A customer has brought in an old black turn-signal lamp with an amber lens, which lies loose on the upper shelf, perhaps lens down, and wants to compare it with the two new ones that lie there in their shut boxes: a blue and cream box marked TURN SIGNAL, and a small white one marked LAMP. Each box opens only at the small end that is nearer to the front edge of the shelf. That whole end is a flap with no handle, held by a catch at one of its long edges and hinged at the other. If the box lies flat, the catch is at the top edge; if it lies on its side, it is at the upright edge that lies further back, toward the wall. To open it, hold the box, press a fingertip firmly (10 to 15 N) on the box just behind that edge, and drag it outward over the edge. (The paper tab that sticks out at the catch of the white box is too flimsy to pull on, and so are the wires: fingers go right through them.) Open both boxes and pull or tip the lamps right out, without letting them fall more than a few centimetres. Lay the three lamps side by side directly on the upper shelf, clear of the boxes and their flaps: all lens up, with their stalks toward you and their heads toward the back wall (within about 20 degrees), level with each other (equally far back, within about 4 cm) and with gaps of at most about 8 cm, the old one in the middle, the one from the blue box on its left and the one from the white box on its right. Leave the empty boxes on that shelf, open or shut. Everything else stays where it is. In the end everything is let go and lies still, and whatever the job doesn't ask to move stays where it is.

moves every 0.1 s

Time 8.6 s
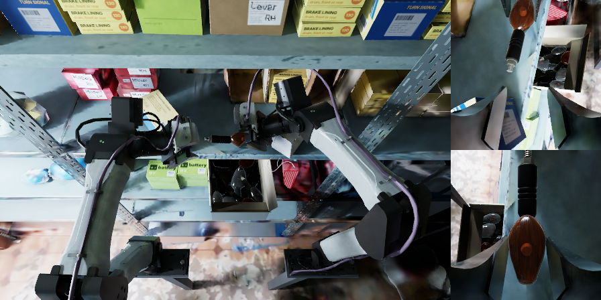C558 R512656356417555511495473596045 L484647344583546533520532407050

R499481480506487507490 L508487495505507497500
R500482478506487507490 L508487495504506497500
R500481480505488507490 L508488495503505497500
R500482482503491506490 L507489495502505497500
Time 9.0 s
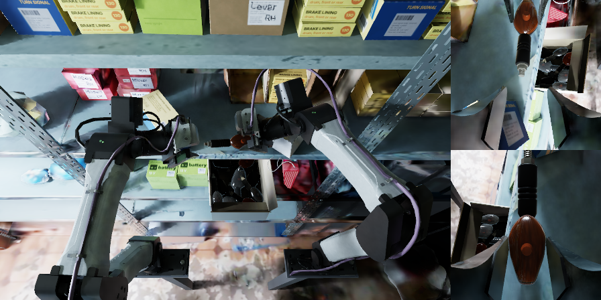C558 R512656353415553507487467594045 L485645344584544532518534408050

R501483485501494506490 L506491495502504497500
R501483486500496506490 L504495496501503498500
R501483487499496505490 L502499497
R501483488499497505490 L501500498
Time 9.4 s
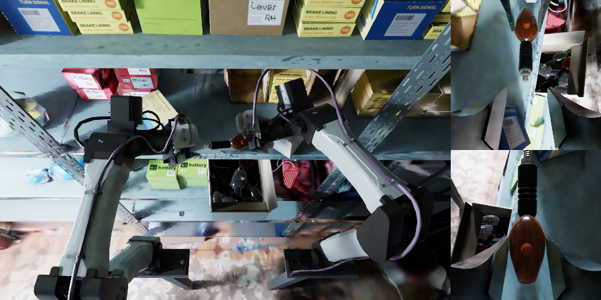C558 R512655352415552505485467593045 L486644343586542530515535408050

R500485490500497505490
R499487493500498504490
R499491497
R499496500
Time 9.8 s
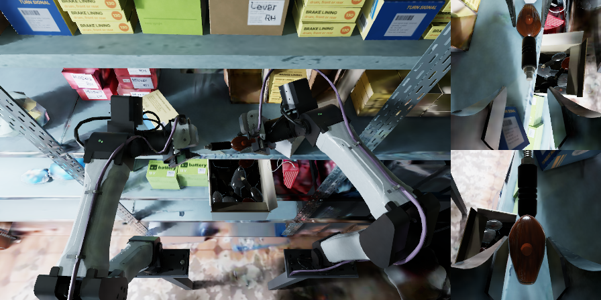C558 R512652349413549502484467593045 L486644343586542530515535408050

R500498502
R499498503
R499498503
R499499503
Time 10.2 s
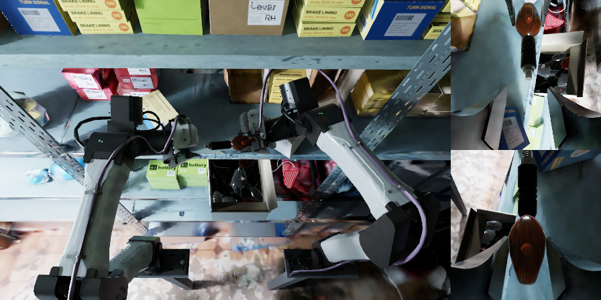C558 R512651349412548503484466593045 L486644343586542530515535408050

R500501502
R500503502
R500503501
R500503501
R500503501
R500503501 L506511505
R500503501 L511520509500500499500
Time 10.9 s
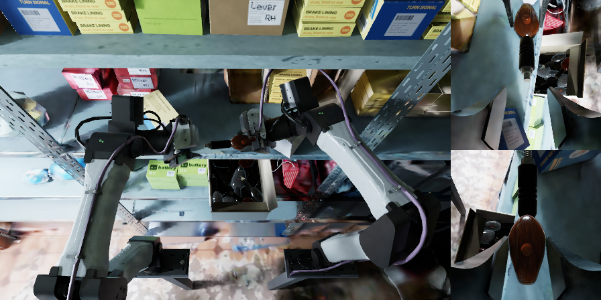C558 R512651349412548503484466593045 L487644343586541529514535407050

R500503501 L509521510
R500503501 L510519512500497500495
R500503501 L513511514502496500495
R500502501 L515512514501497500500
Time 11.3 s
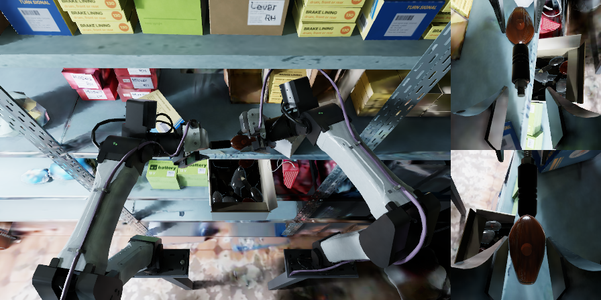C558 R512651349412548503484466593045 L492649344587541526512535407046

R500502501 L508510513501496500500
L505508513501495500494
L506510512500495500494
L507511510499496500500
